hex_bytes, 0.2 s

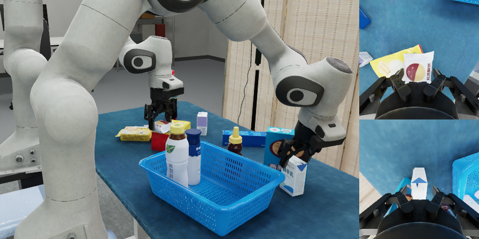R 343 455 942, -13 94 32, -93 0 -37, 72. L -70 457 1257, 0 100 -1, -65 -1 -76, 85. Camera 552, 0 33 95, 100 -1 0

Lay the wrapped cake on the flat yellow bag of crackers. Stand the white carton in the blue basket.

8228008498008008002668007FF814800800800009
